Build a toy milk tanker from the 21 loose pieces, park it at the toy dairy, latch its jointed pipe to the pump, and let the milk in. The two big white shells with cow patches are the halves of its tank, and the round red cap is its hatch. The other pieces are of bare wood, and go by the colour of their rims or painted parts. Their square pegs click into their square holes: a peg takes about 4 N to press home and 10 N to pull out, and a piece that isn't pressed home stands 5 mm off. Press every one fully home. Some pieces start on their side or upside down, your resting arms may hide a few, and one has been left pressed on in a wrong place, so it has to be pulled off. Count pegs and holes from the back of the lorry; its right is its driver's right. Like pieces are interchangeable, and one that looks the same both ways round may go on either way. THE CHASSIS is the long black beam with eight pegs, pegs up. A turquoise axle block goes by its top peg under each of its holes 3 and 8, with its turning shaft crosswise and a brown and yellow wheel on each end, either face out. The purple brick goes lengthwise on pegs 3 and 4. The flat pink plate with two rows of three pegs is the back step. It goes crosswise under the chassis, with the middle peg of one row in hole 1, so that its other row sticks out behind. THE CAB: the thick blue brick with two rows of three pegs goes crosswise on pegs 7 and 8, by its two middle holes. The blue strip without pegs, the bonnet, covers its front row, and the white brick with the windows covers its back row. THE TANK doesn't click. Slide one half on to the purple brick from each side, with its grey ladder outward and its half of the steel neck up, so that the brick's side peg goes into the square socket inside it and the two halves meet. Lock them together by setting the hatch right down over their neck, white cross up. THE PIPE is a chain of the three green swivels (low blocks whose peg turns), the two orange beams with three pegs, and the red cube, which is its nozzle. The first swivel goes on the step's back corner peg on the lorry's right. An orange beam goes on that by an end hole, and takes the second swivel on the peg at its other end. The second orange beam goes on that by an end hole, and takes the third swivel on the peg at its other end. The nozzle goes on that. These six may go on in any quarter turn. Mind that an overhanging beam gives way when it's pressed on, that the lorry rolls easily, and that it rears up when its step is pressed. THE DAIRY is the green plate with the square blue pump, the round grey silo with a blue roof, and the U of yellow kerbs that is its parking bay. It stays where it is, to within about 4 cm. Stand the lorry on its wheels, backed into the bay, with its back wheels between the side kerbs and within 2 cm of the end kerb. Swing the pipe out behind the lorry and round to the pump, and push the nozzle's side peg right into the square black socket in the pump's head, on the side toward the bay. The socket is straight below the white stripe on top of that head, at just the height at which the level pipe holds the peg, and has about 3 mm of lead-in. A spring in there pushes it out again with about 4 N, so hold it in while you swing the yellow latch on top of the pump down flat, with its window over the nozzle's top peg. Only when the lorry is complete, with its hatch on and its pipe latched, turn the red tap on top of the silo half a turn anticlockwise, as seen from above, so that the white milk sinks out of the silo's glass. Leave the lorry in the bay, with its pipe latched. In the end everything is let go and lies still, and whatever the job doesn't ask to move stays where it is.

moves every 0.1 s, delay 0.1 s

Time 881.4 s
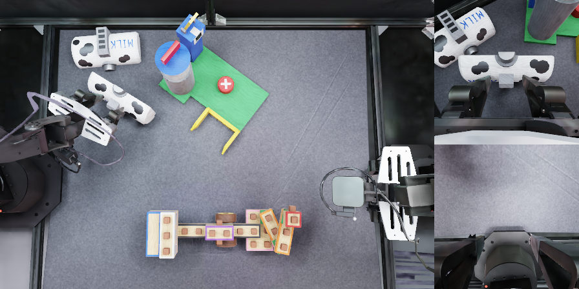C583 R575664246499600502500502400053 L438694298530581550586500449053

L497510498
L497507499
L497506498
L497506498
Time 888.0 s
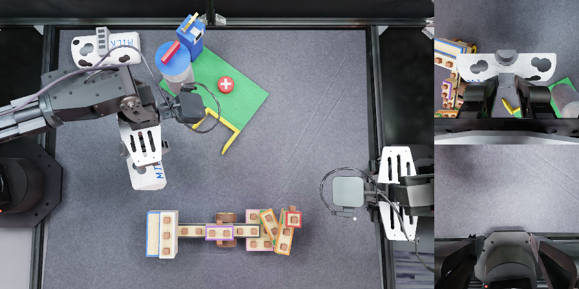C583 R575664246499600502500502400053 L470666267487595471454520587026

L562508472490459529490
L563513472492462530490
L545528478494476521490
L525540485496489510490
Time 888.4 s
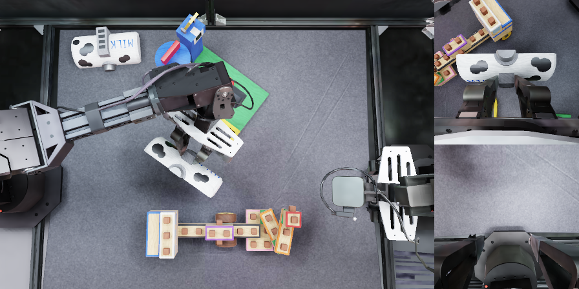C583 R575664246499600502500502400053 L490674260471583452414500552026

L512540493498496503490
L506536495
L502529496
L501523496
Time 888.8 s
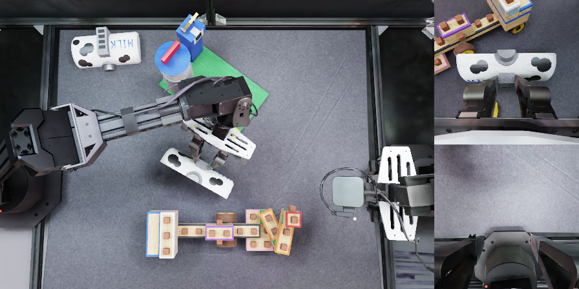C583 R575664246499600502500502400053 L493689259470582450412498548026

L501511496
L501501496
L500496497
L500495496
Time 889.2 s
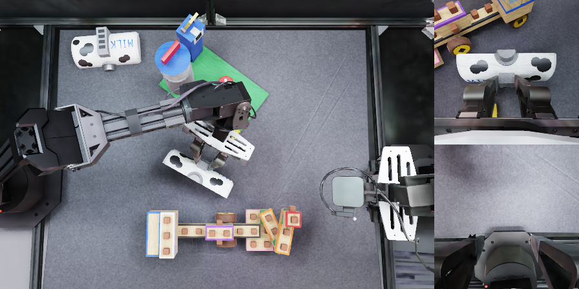C583 R575664246499600502500502400053 L493694259470582450412498548026

L500495497
L500493497
L501494496
L501495496
L501493496
L501493496
L501493497
L501493496
L501494497
L501494496
L501493497
L501494496
L502493496
L501493496
L502495495501501497490
L503498494502500497490
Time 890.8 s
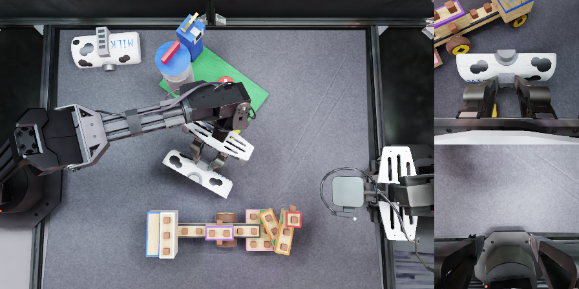C583 R575664246499600502500502400053 L493694259470582450412497548026

L504499492503500496490
L504496492502500496490
L503495492502501497490
L502494493
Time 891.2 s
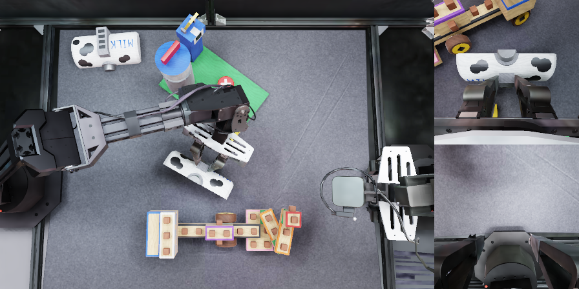C583 R575664246499600502500502400053 L493695258472583451412498548026

L503495493
L502494493
L502495492
L502495493
L502495493
L502495493
L502495492
L502496493
L502495493
L502495493
L502495493
L502494493501501498520
L502495493501501498520
L502495493500500498517
L501494494
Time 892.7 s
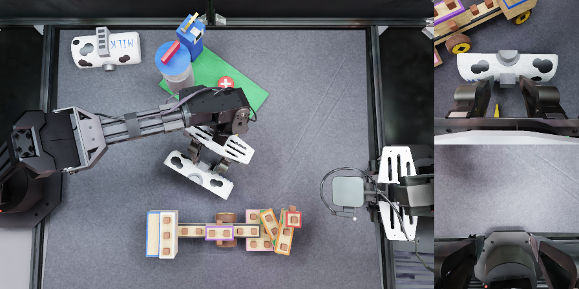C583 R575664246499600502500502400053 L493696258472584453412498548044

L501492497
L501491497
L502491496
L502493498
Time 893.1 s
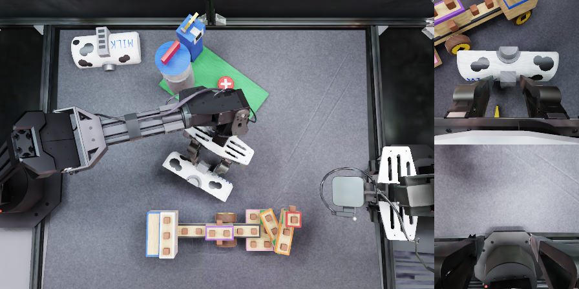C583 R575664246499600502500502400053 L493696258472583452412498548044

L501491497
L504483501
L507474506
L508460507
L506454508
L499444504
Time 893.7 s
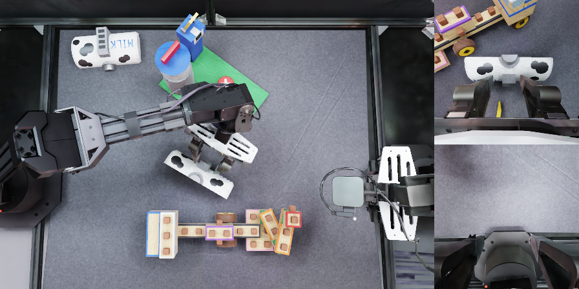C583 R575664246499600502500502400053 L495686259472583453413498549044

L493437502
R497489500499502500500 L485427500500500498507
R494480499498504499500 L481417498501500496507
R473485501494518499500 L474420510503506489507
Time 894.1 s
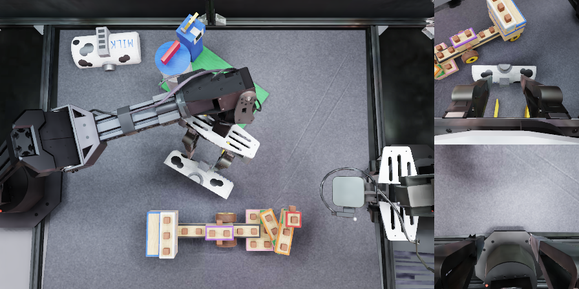C583 R575662245499600501500501400053 L491667259470582452413496549050

R454496503490532499500 L468428523506513482500
R436505505487543498500 L464450544511526475500
R429507506485548498500 L461472559516534471500
R425508507484549497500 L458487565520541474500
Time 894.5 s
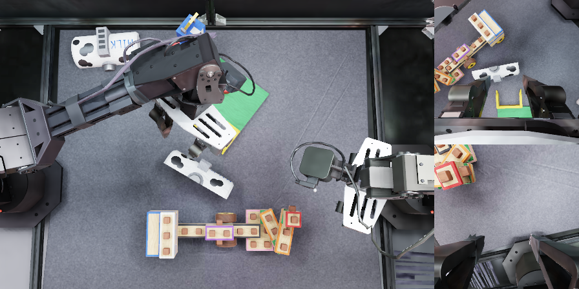C583 R556663246501599486454488412053 L480650271480593468433512574053

R424509509484550496500 L456490568523544479500
R423509510484549495500 L455491564525547487500
R424510513484549495500 L455491562526548494500
R425511516483549493500 L455492559527550501500
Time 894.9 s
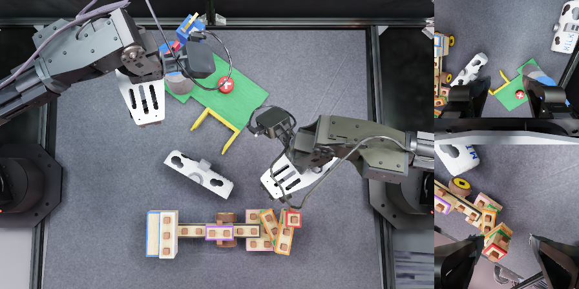C583 R533667249497595470414482452053 L466649290489599498482500598053

R426511518482549493500 L455493556527550506500
R427511519482547492500 L457494552525549513500
R428512521482547492500 L457492550524548517500
R442516519486538494500 L459494547523546522500
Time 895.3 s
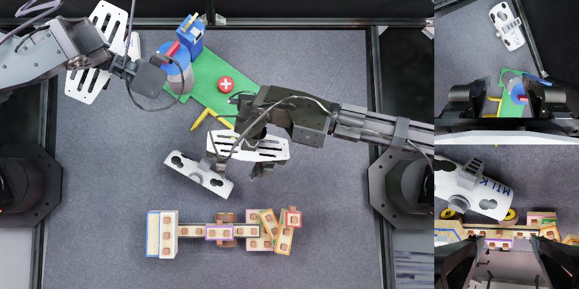C583 R504676255484587453403495522053 L448647311490592537555474579053

R454521516489529497500 L460494544522545524500
R473520511494517499500 L462498540520544528500
R486517508497509501500 L464501538519542531500
R493505505499504503500 L474522528515530523500
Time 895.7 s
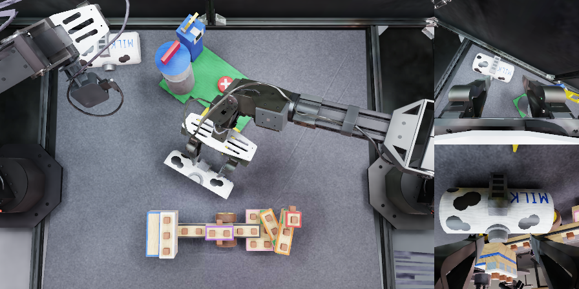C583 R493686258477583449411503546053 L433647326491577563595489528053

R497497504500502502500 L484541519511519515500
R500493504 L493555510505510508500
R500491504 L499558505502506504500
R501491504 L501561503
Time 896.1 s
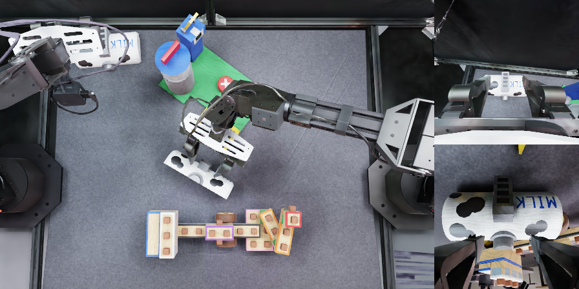C583 R493688258476583449412503547053 L429663330493570571599499511053

R500491505 L501562502
R500492503 L500557502
R500491503 L501550502
R499491501 L500540501
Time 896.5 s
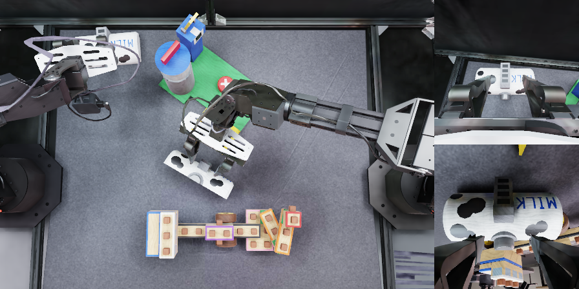C583 R493688259476583450412503547053 L429681331493570571599499511053

R499491503 L499533501
R499491502 L498521501
R500492502 L498513500
R500491502 L498507500
